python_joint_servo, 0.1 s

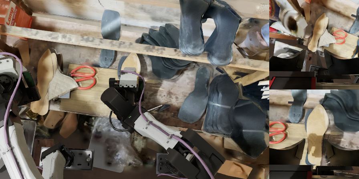R joints 53 93 44 3 41 35, 296 6 55, 84 3 -55, 3 -100 -1, 76. L joints 34 59 56 -47 12 15, 229 354 176, 63 18 -76, 27 -96 -1, 71. Camera 56 -36 983, 24 1 -97, 5 -100 0
right.servo_j([0.929, 1.619, 0.761, 0.052, 0.713, 0.613])
right.gripper.move(0.076)
left.servo_j([0.594, 1.030, 0.970, -0.826, 0.209, 0.254])
left.gripper.move(0.071)

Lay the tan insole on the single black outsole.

right.servo_j([0.926, 1.616, 0.760, 0.052, 0.703, 0.610])
left.servo_j([0.594, 1.029, 0.970, -0.826, 0.209, 0.254])
left.gripper.move(0.072)
